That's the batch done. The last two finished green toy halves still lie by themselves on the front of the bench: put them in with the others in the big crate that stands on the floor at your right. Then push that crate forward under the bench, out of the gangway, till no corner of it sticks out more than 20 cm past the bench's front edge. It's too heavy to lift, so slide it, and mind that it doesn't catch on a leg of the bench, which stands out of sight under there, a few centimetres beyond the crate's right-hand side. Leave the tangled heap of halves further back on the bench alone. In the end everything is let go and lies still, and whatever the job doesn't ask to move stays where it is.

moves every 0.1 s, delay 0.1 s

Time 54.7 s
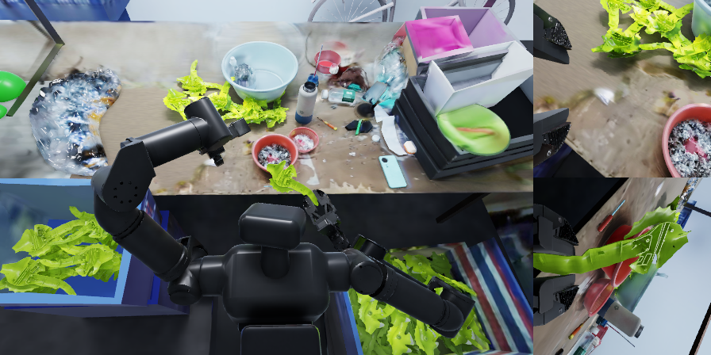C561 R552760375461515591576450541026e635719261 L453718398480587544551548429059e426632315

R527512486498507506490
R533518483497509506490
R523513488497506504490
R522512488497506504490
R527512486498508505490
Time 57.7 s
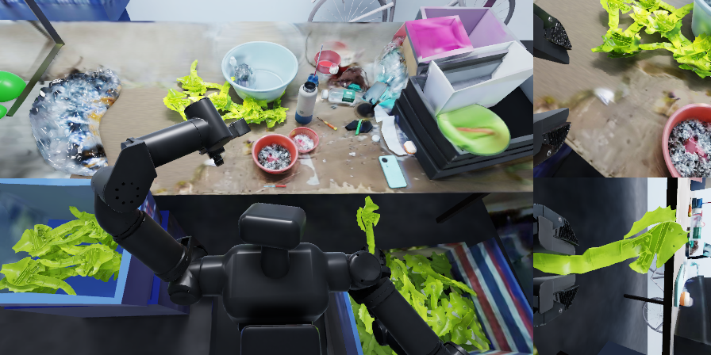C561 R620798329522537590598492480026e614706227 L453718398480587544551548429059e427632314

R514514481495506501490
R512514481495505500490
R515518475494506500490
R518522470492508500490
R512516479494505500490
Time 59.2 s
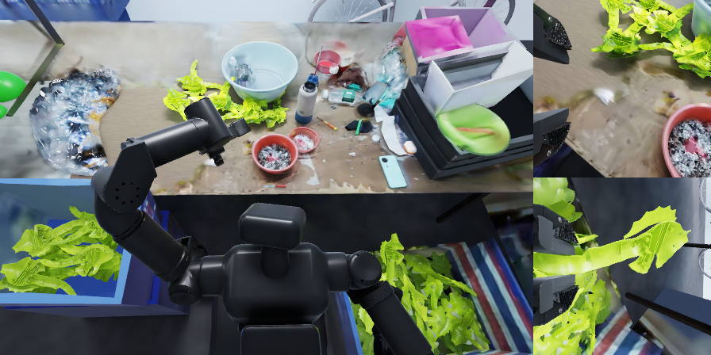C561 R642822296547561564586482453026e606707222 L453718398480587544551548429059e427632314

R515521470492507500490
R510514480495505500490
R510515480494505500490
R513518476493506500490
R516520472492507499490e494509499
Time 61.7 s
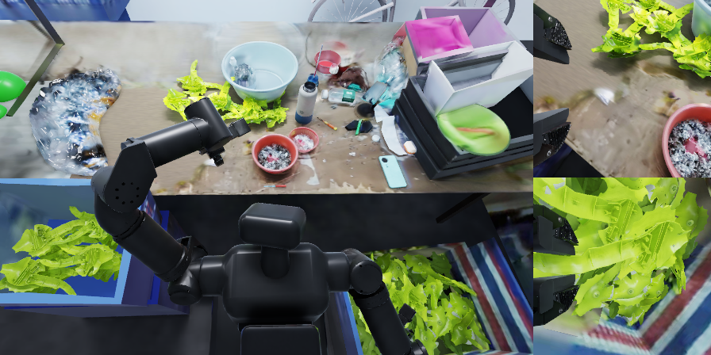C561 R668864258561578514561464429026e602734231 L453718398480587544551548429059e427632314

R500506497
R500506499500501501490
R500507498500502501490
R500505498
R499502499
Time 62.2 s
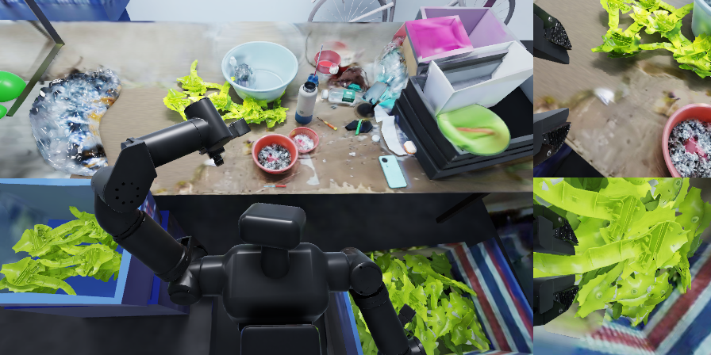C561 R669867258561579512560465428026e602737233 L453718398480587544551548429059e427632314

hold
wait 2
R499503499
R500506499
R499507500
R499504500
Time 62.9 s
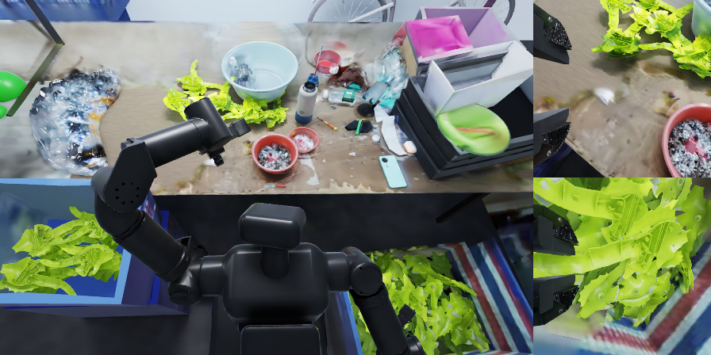C561 R669868257561579511559465427026e602738234 L453718398480587544551548429059e427632314

R499504500
R500506500
R500507500
R500505500
R499505500
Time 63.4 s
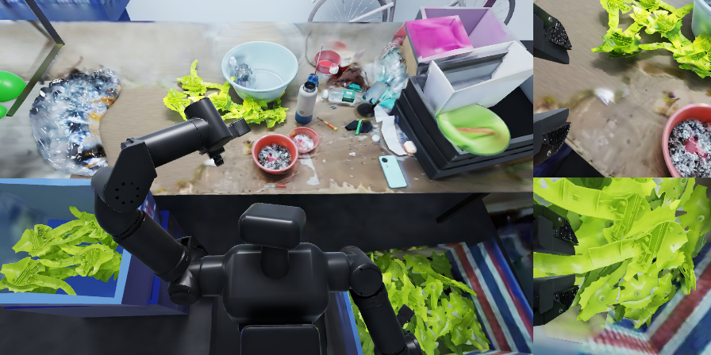C561 R669871257561579511559465427026e601740236 L453718398480587544551548429059e427632314

R499506500
R499507500
R499504500
R499504500
R500505500
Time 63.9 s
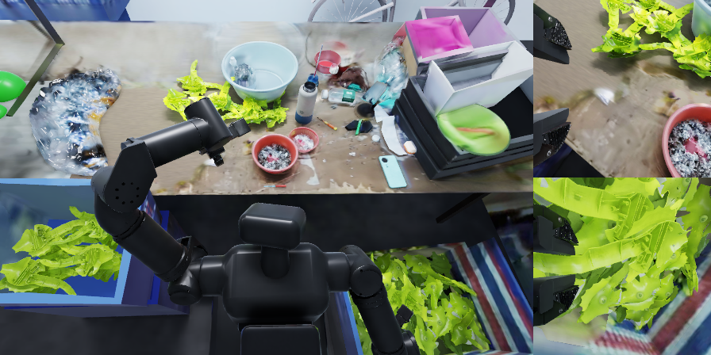C561 R669873257561579511559465427026e600743238 L453718398480587544551548429059e427632314

R499507500
R499505500
R499505500
R500505500
R500507500
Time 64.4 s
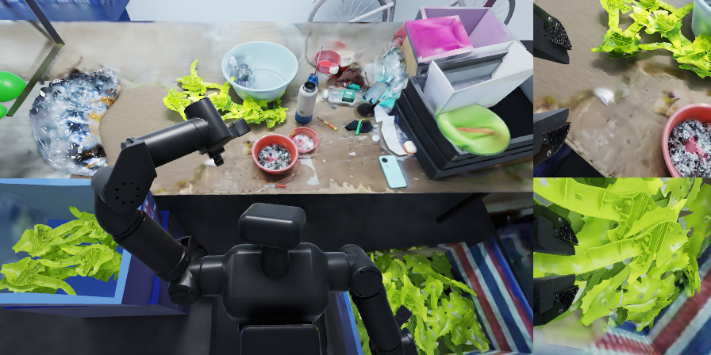C561 R669876257561579511559465427026e599745240 L453718398480587544551548429059e427632314

R499504500
R499504500
R499506500
R499507500
R499505500
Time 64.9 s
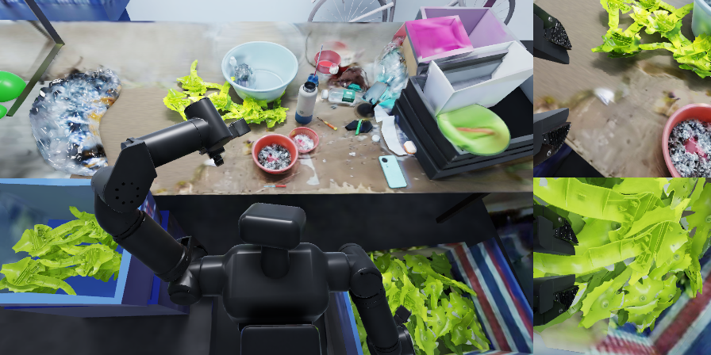C561 R669878257561579512559465427026e599748243 L453718398480587544551548429059e427632314

R499505500
R498506500
R498508499
R500500500
R500500500
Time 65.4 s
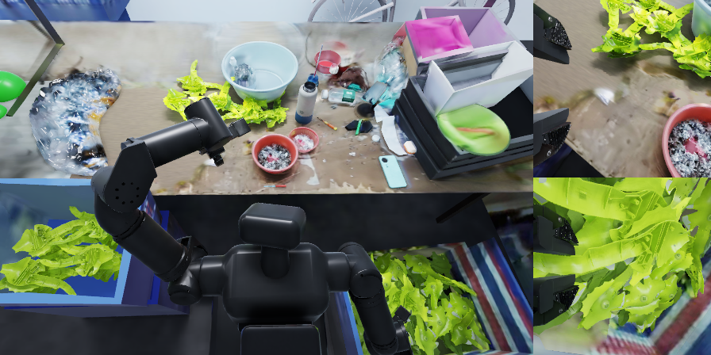C561 R670880257561578511559464427026e598750245 L453718398480587544551548429059e427632314

hold
hold
hold
hold
R500500500500500499521
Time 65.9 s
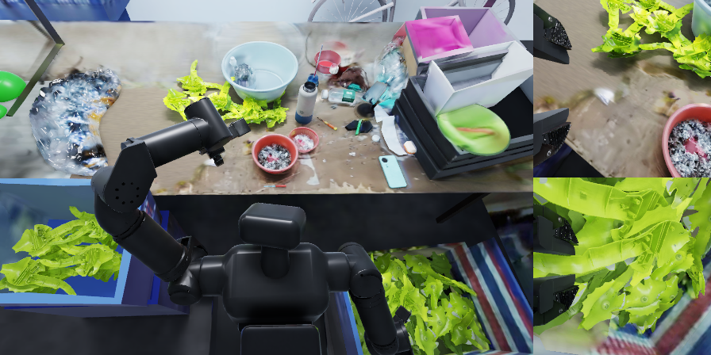C561 R670880257561579511559465428026e598750245 L453718398480587544551548429059e427632314

R500500500500500499521
R499501500500500500518
R497502503501500501509
R496502504
R496502505
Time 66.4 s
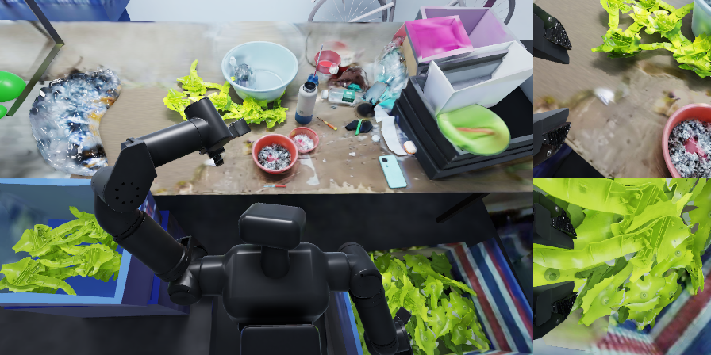C561 R671879256562578511558464427044e598750245 L453718398480587544551548429059e427632314

R496502505
R496502505
R490494504
R485486503
R482480500
R483477496
R481472496500503504500
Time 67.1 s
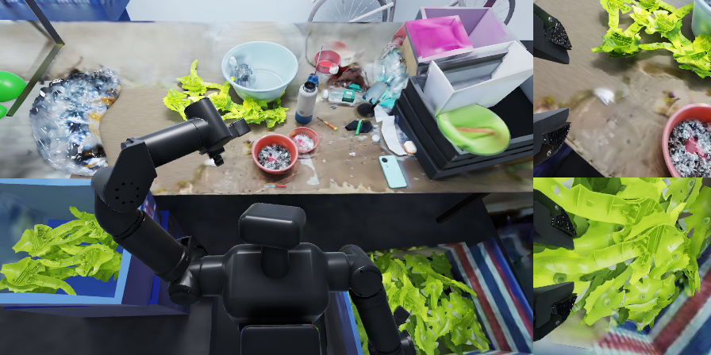C561 R664872256561578512559465427046e599741236 L453718398480587544551548429059e427632314

R478467496500506508500
R476469501500508512460
R473475504500510514460
R473480509501511515463
R473484508501511515482
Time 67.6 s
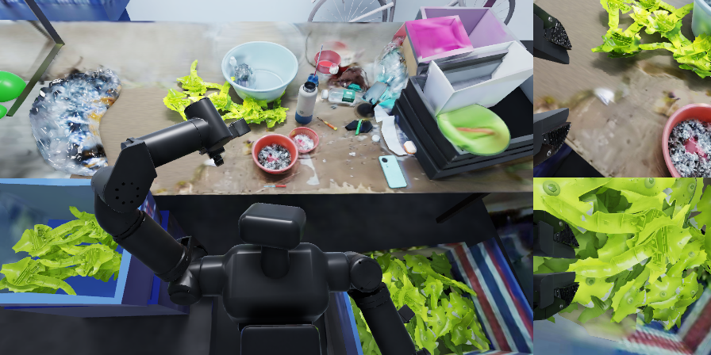C561 R652861255546589503552475418012e602725226 L453718398480587544551548429059e427632314

R475486508501511514496
R474486507500511515500
R475486507500511515500
R476486507500511514500
R475489505500511514500
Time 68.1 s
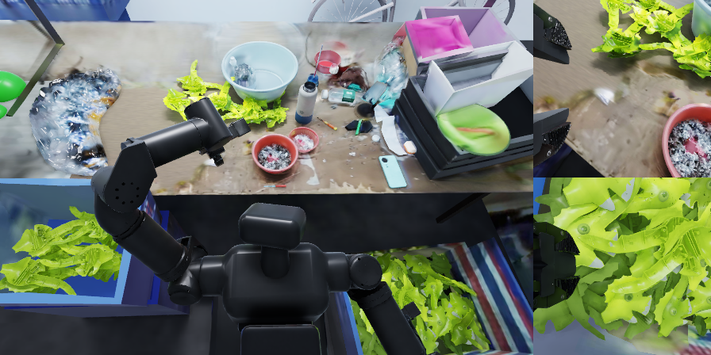C561 R637855258519598497538489408000e606717225 L453718398480587544551548429059e427632314

R474491505500511514500
R476496503500509512500
R478500501500507510500
R480504499500507508500e495508500
R483505499500505507500e495509500
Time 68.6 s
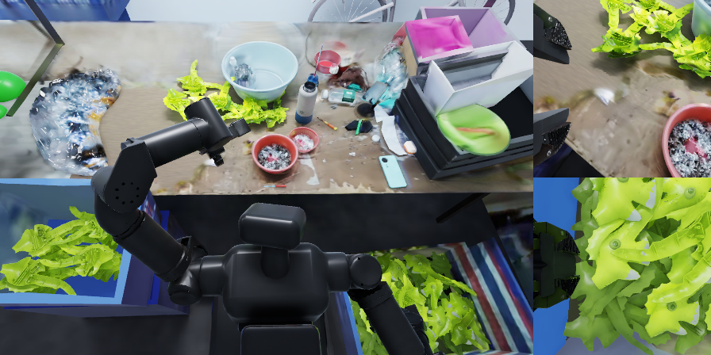C561 R624853260496600496523497403000e607716225 L453718398480587544551548429059e427632314

R486505499500504506500
R490504500500504504500
R491503500500503503500
R491502499500502503500
R492502498499502503500
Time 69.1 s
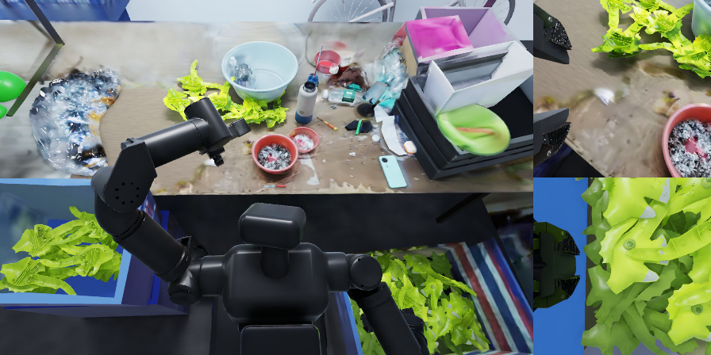C561 R618854260488599497517499401000e606719225 L453718398480587544551548429059e427632314

R492502499499502503500
R494502499
R495502499500501502500
R494502499
R496501499
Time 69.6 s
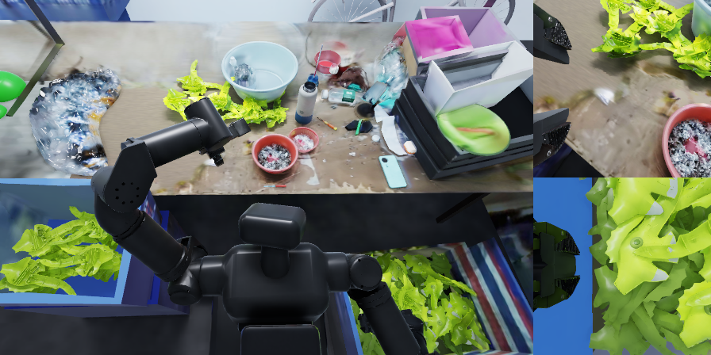C561 R615856260484599497514499401000e606720225 L453718398480587544551548429059e427632314

R498500500
hold
hold
R495500499
R491500499
R489500498
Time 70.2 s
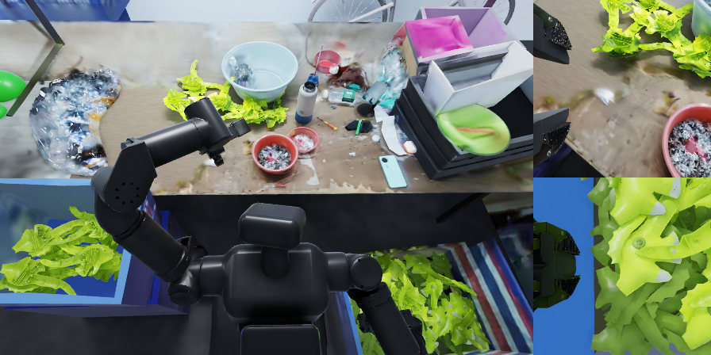C561 R614856260484599497514500401000e605720225 L453718398480587544551548429059e427632314

R490500497
R490500499500501501500
R490499501
R490501504500501502500
R492501503
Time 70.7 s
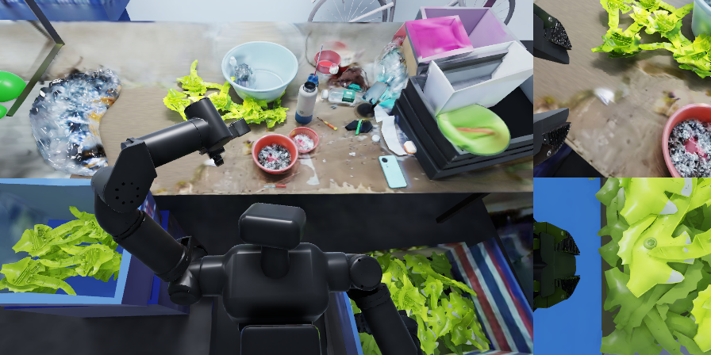C561 R610856260483599498513500401000e603720224 L453718398480587544551548429059e427632314

R489501503
R486499503500501502500
R483499505500501503500
R483499505501500504500
R480498506502500504500
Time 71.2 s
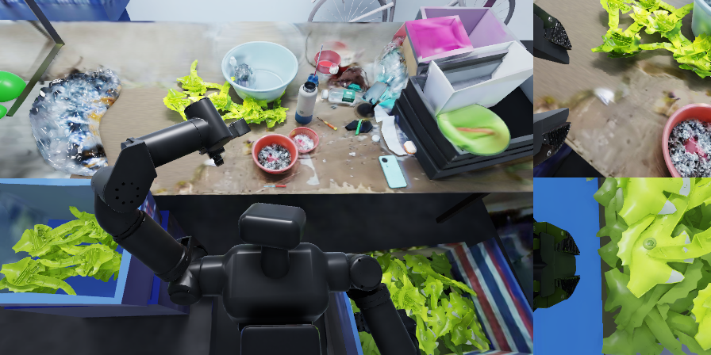C561 R610856261484599497511499401000e602721224 L453718398480587544551548429059e427632314

R476498508502501505500
R473498509502501505500e501498500
R474497508502500506500e503498501
R471497507501500506500
R463497509502500508500
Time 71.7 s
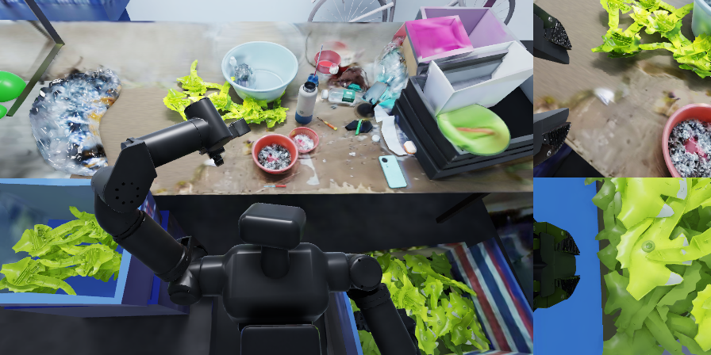C561 R610856262485599498509499400000e602721224 L453718398480587544551548429059e427632314

R463499510502500508500e501501501
R466500508502500507500e502500501
R466498507502499507500
R465496506501499507500
R464495506501500507500
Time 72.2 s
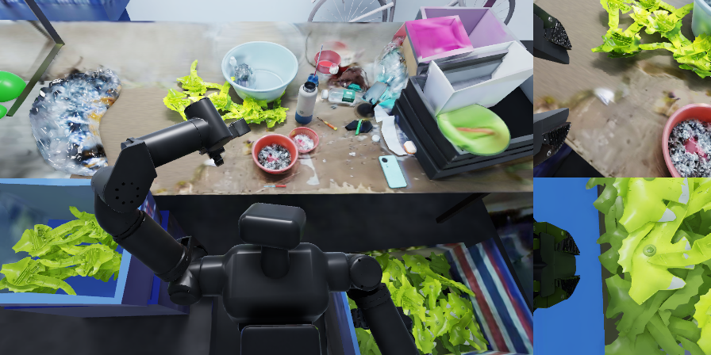C561 R606855265484599499508500400000e602721224 L453718398480587544551548429059e427632314

R467496505501500506500
R467497504501499506500
R467498504501499506500
R466497505501499506500e500499499
R467497505501499506500e502498500
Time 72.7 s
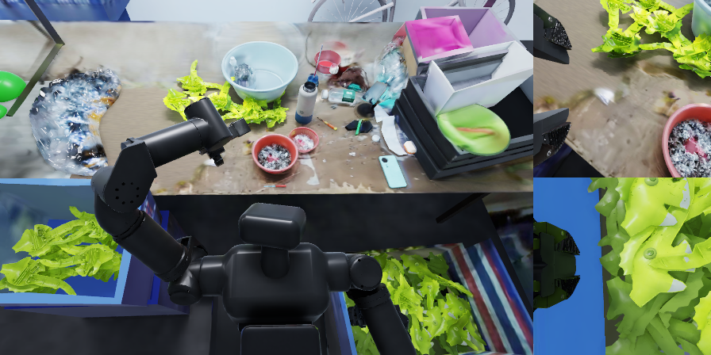C561 R603855267484599499507500400000e601721223 L453718398480587544551548429059e427632314

R466496504501499507500
R467496504501500507500
R467496504501500506500
R467497504501499506500
R467496504501499506500
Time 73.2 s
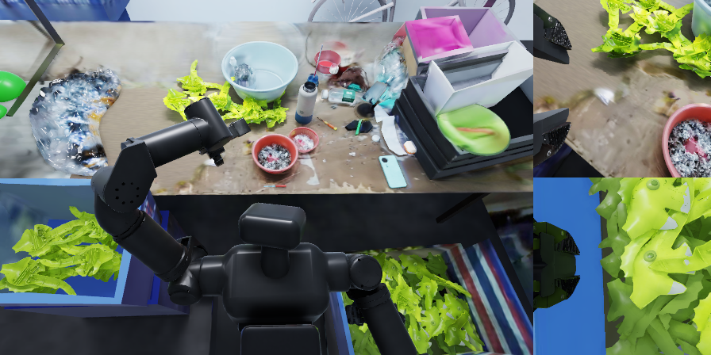C561 R600854268484599499507500400000e601720223 L453718398480587544551548429059e427632314

R470496503501499506500
R472496502501499506500e502499501
R474497501500499506500e503499501
R474497500500499506500
R500500500500500500500
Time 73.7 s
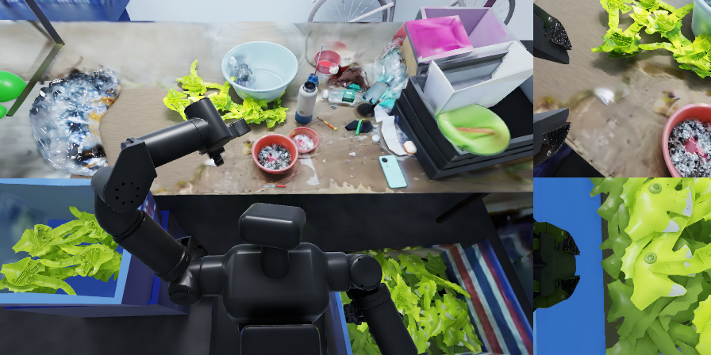C561 R599854269483599499507500400000e602719223 L453718398480587544551548429059e427632314

hold
R499500500
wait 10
R507493498499498499500
R516487497499495498500
R531478494498490496500
R543473491497487493500
R543477486497486492500
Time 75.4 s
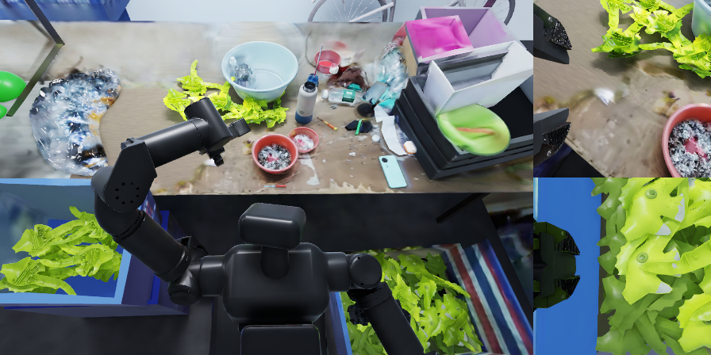C561 R605847267486599496517498402000e606714224 L453718398480587544551548429059e427632314

R536483482498485492500
R526488485498489494500
R526488484498489494500
R530488482498485493500
R525490484498488494500
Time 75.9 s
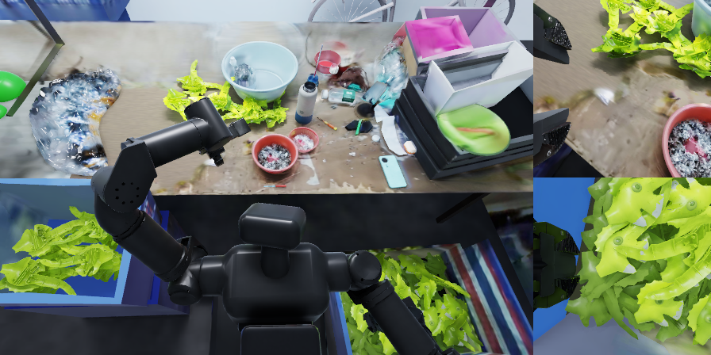C561 R620840259498599490539491409000e612703225 L453718398480587544551548429059e427632314

R524490485498489494500
R528488483498486493500
R525489486498489494500
R524489486498489495500
R528488483498485494500
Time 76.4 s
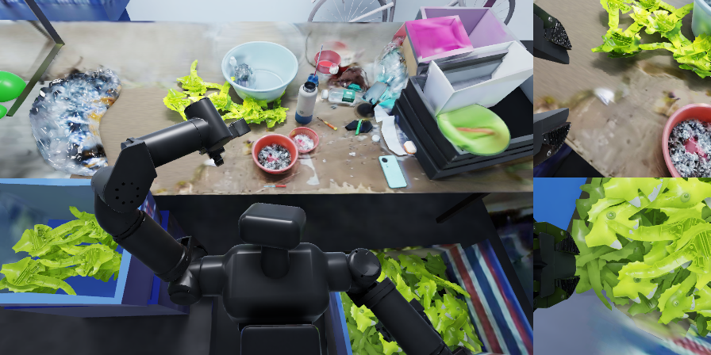C561 R631835250510599487557484419000e614695226 L453718398480587544551548429059e427632314

R525490485498488494500e497489498
R524490485498489494500e495490497
R528488484499486493500
R524489486499489494500
R524489485498489494500
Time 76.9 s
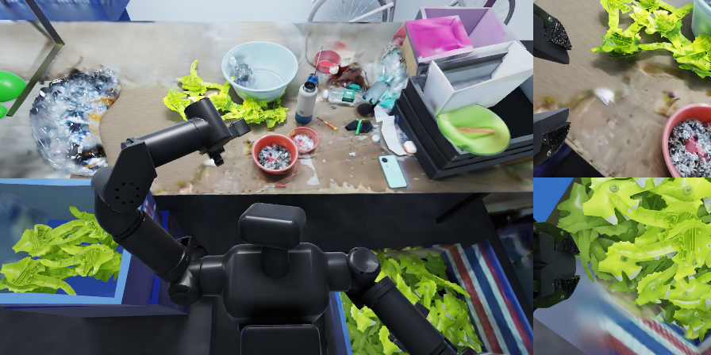C561 R643830241522597487572475436000e614688225 L453718398480587544551548429059e427632314

R529488483498486493500
R523490484498489495500
R522490483498489495500
R528488482498486493500
R523490483498489494500
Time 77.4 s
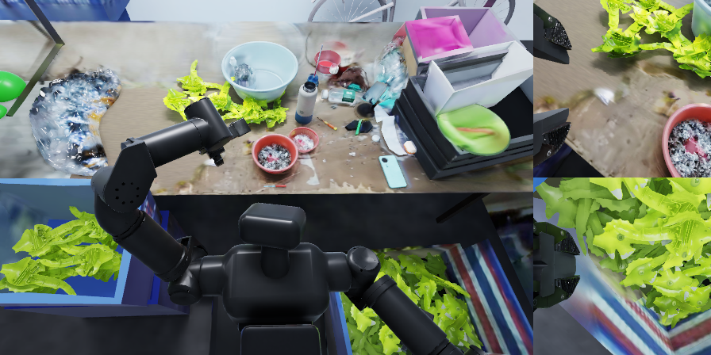C561 R654825234534594491582466454000e613683226 L453718398480587544551548429059e427632314

R522491482498489495500
R527490481498487494500
R524490481498490494500
R522495480498490494500
R525498478497488494500
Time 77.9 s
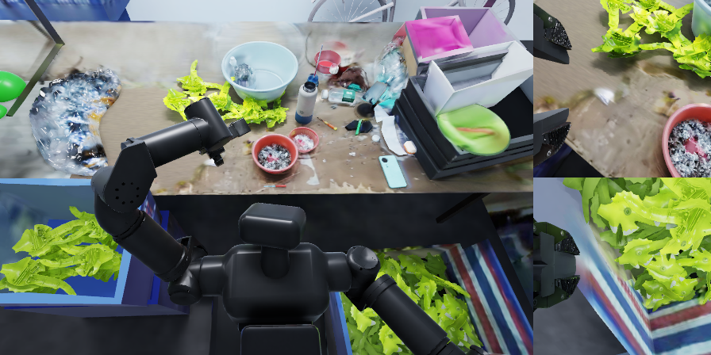C561 R665821224544590495586456473000e612681225 L453718398480587544551548429059e427632314

R527499474497489493500
R526502474497490493500e492519491
R525506473497491494500e491524491
R525507473498492494500
R519504483499495495500
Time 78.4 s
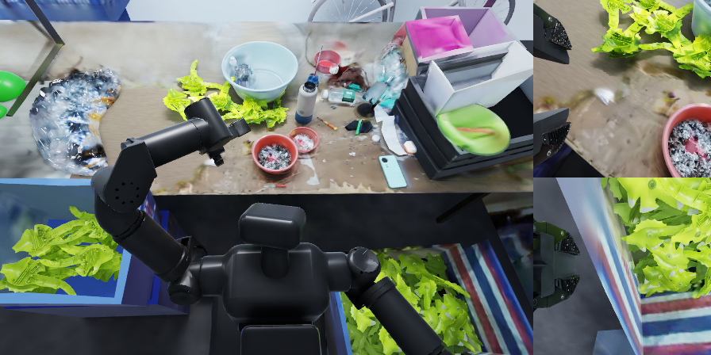C561 R677822211554584499584446492000e610689223 L453718398480587544551548429059e427632314

R518508483498495496500
R523512484498493495500
R518509487498495496500
R513510494499498497500
R514514500500497498500
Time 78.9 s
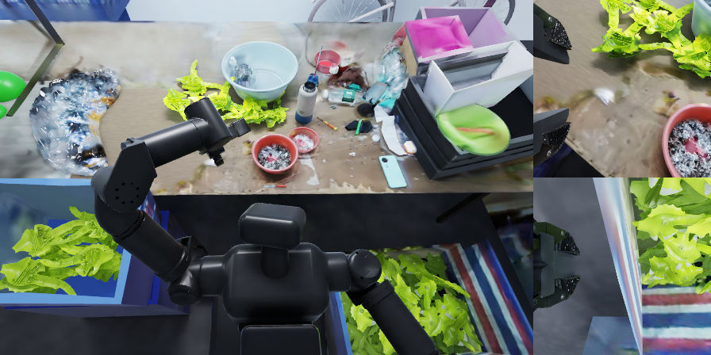C561 R686827202559580500580441501000e609702222 L453718398480587544551548429059e427632314

R515518504
R514518505
R513518508
R511516509
R508511507
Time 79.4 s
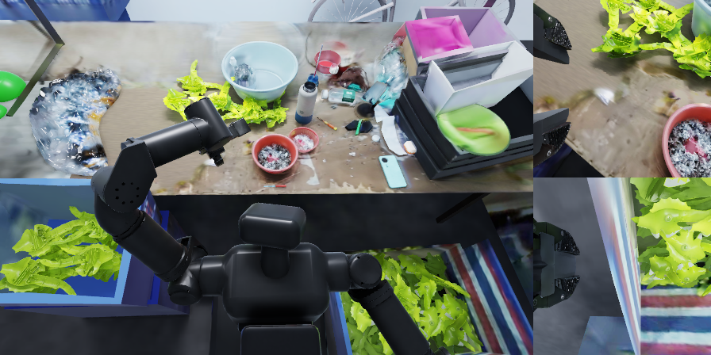C561 R692835203560580501580440503000e609714226 L453718398480587544551548429059e427632314

R506509505
R506508505
R506507506
R506506506
R505506505
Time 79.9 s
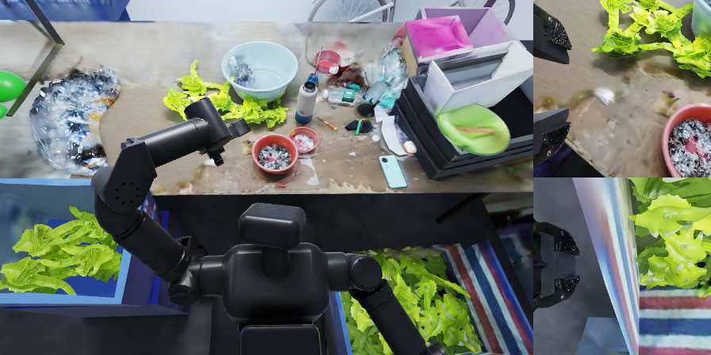C561 R694840204560580501580440503000e610721229 L453718398480587544551548429059e427632314

R504504505
R503504504
R504504504
R503503504
R503501504
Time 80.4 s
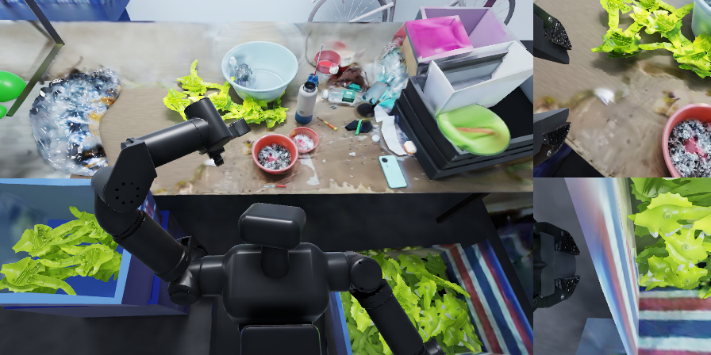C561 R695842205560580501580440503000e610725231 L453718398480587544551548429059e427632314

R501500503
R501500504
R501500504
R501500503
R501499503
R501499503
R501499503
R502499502
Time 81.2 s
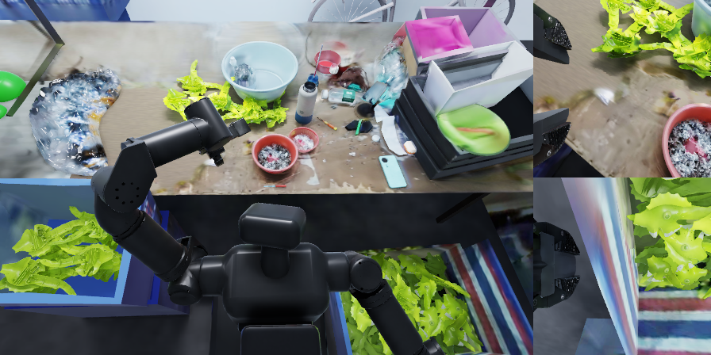C561 R695843205560580501580440503000e610726231 L453718398480587544551548429059e427632314

R502499502
R502499503
R501500504
R501500504
R501500503
R501500503
R501500503
R501499503
R501499503
R501499502
R501499502
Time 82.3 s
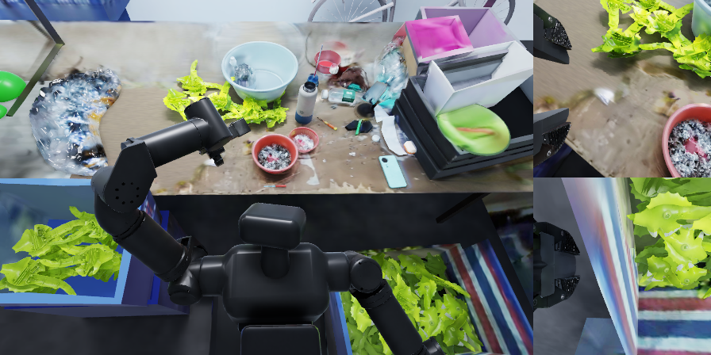C561 R696843205560580502580440503000e610726232 L453718398480587544551548429059e427632314

R501499502
R501499502
R501499502
R501499502
R501499501
R502499501
R502501505
R502504509
R502506512
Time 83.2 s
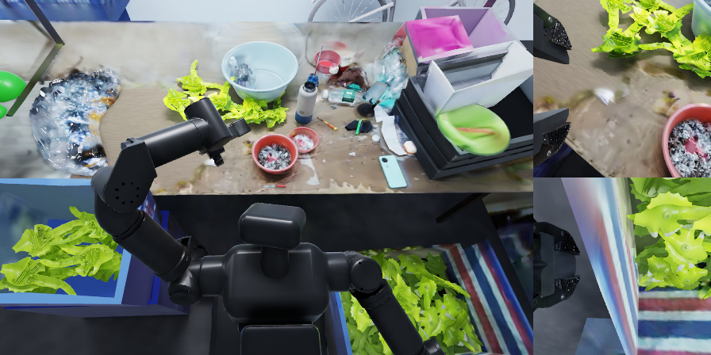C561 R696843206560580501580440503000e610726232 L453718398480587544551548429059e427632314

R502507511
R502506511
R503504511501499499500
R503504513
R503505515
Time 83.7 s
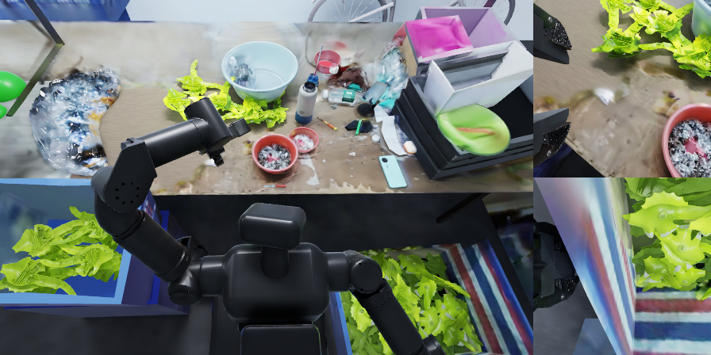C561 R696845209561580501579439503000e611727233 L453718398480587544551548429059e427632314

R503504519503498500500
R503503523505497500500
R503503526505497500500
R505504529505497500500
R505504533506497500500
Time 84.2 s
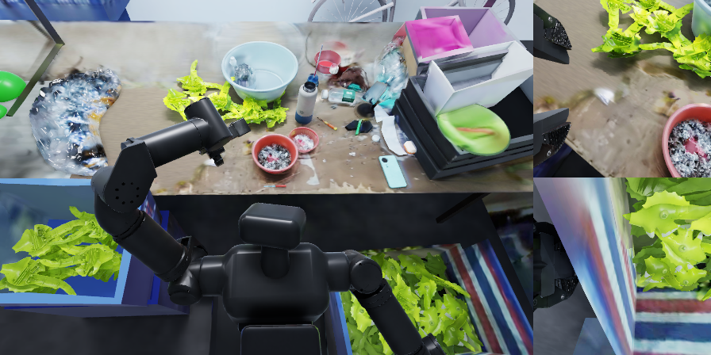C561 R697846208561580500579439504000e611728234 L453718398480587544551548429059e427632314

R505504536507496499500
R505503540507496499500
R505503543508496499500
R504503546509495500500
R504503548510495500500
